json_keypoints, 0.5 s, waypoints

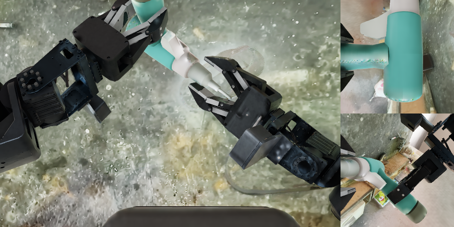R 358 -17 178, 65 74 -16, 67 -47 57, 47. L 443 69 244, 73 -65 -21, 63 76 -17, 42. Camera 151 -1 857, 21 6 -98, 2 -100 -6
{"right": {"points": [280.5, -106.4, 196.8, 336.0, -1.6, 158.8, 380.9, -32.7, 197.0]}, "left": {"points": [355.6, 147.8, 269.1, 462.1, 92.6, 238.4, 423.2, 46.0, 249.0]}}

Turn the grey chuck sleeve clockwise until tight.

{"right": {"points": [278.6, -105.0, 198.0, 355.3, -22.6, 144.1, 354.9, -7.1, 210.7]}, "left": {"points": [355.6, 147.9, 269.0, 449.0, 76.8, 242.0, 436.4, 61.7, 245.4]}}
